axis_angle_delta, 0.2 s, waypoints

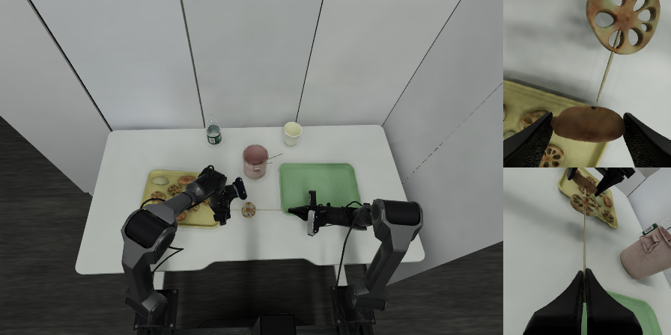R 293 -135 67, 31 87 -39, 80 -2 59, 1. L 302 113 63, 0 -3 -100, -98 -21 1, 71. Camera -96 30 1034, 50 -2 -86, -2 -100 2

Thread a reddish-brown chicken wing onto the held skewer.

right position: 0.0 0.0 0.0; rotation: 0.15 -0.26 -0.95 0.1; gripper: 0.0
left position: 0.0 -0.4 0.0; rotation: 0.30 0.75 -0.58 0.7; gripper: 6.9
